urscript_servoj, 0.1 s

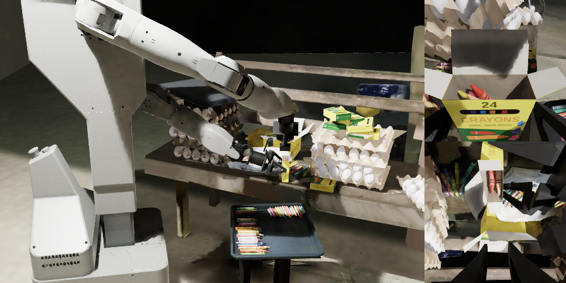R joints -65 -20 98 55 127 17 -29, 714 45 185, 22 59 -78, -94 33 -2, 23. L joints 18 3 -26 -43 13 -16 -1, 713 49 61, 92 -28 -26, -29 -96 0, 89. Torso joints -427. Base. Camera 91 -1737 856, 16 93 -34, 99 -17 0
servoj([-1.1299, -0.3522, 1.7082, 0.9522, 2.2195, 0.2976, -0.5001]) # right
rq_move(190) # right
servoj([0.3163, 0.0567, -0.4566, -0.7565, 0.2197, -0.2764, -0.0134]) # left
rq_move(3) # left
set_torso([-0.427])
set_base([0.000, 0.000, 0.0000])

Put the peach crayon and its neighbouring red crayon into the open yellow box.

servoj([-1.1647, -0.3522, 1.7205, 0.9812, 2.2246, 0.3812, -0.5001]) # right
rq_move(188) # right
servoj([0.2915, 0.0687, -0.4565, -0.7954, 0.2197, -0.2617, -0.0164]) # left
rq_move(0) # left
set_base([0.000, 0.000, -0.0001])
